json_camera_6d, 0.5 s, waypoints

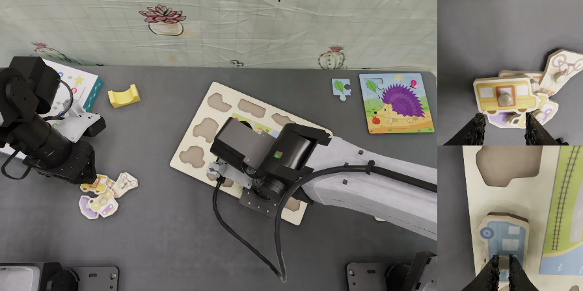R 81 87 596, -2 29 96, 41 -87 27, 10. L -255 57 583, 16 50 85, 94 20 -29, 33. Camera 627, 1 -29 -96
{"right": {"position": [0.081, 0.087, 0.596], "rotation": [-0.913, -0.395, 0.096, 0.406, -0.873, 0.270], "gripper": 0.010}, "left": {"position": [-0.255, 0.057, 0.583], "rotation": [0.316, -0.842, 0.436, 0.935, 0.199, -0.293], "gripper": 0.033}}

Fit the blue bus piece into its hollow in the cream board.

{"right": {"position": [0.083, 0.091, 0.605], "rotation": [-0.915, -0.386, 0.122, 0.404, -0.871, 0.279], "gripper": 0.000}, "left": {"position": [-0.251, 0.064, 0.601], "rotation": [0.322, -0.843, 0.430, 0.934, 0.208, -0.292], "gripper": 0.032}}
